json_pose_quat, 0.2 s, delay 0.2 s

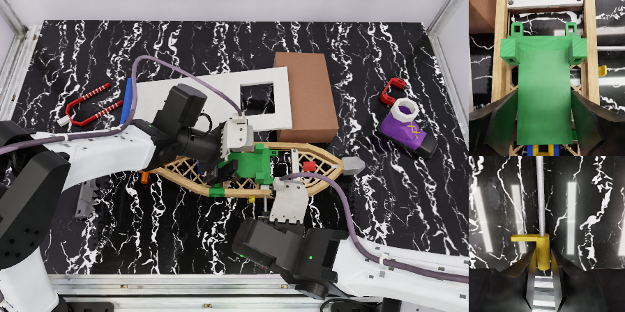R 134 -89 23, 49 10 -86, -3 -99 -13, 15. L 312 -27 44, 1 -84 -55, -100 2 -5, 58. Camera -10 -11 724, 45 -1 -89, 0 -100 1
{"right": {"position": [0.134, -0.089, 0.023], "rotation": [0.061, -0.965, 0.030, -0.254], "gripper": 0.015}, "left": {"position": [0.312, -0.027, 0.044], "rotation": [0.322, 0.607, -0.638, 0.348], "gripper": 0.058}}

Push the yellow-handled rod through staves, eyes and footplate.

{"right": {"position": [0.160, -0.085, 0.028], "rotation": [0.206, -0.942, 0.070, -0.257], "gripper": 0.011}, "left": {"position": [0.306, -0.025, 0.040], "rotation": [0.331, 0.610, -0.638, 0.334], "gripper": 0.045}}
